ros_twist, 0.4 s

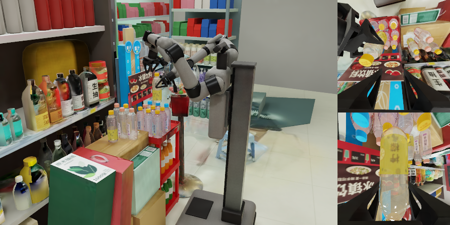R 416 -52 344, 74 41 -53, -48 88 1, 57. L 434 13 452, 25 -6 -97, 21 98 0, 51. Camera -345 1682 846, 34 -88 -34, -93 -36 0

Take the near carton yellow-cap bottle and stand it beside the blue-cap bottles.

right_twist: {linear: {x: 0.061, y: -0.253, z: -0.004}, angular: {x: -0.01, y: 0.00, z: -0.63}}
right_gripper: {position: 0.045}
left_twist: {linear: {x: 0.138, y: 0.151, z: -0.175}, angular: {x: -0.01, y: -0.01, z: 1.20}}
left_gripper: {position: 0.052}
